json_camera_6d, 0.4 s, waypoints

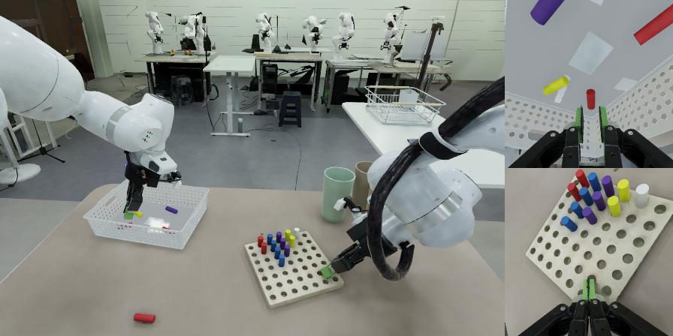R 175 243 676, -66 62 42, 52 -3 85, 0. L -354 128 828, -36 88 31, 37 44 -81, 24. Camera 565, 1 -88 -48
{"right": {"position": [0.175, 0.243, 0.676], "rotation": [-0.543, -0.782, 0.307, 0.521, -0.026, 0.853], "gripper": 0.000}, "left": {"position": [-0.354, 0.128, 0.828], "rotation": [0.855, 0.173, 0.488, 0.375, 0.444, -0.814], "gripper": 0.024}}

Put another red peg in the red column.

{"right": {"position": [0.175, 0.243, 0.676], "rotation": [-0.543, -0.782, 0.307, 0.521, -0.026, 0.853], "gripper": 0.000}, "left": {"position": [-0.361, 0.151, 0.838], "rotation": [0.856, 0.171, 0.488, 0.376, 0.444, -0.814], "gripper": 0.024}}
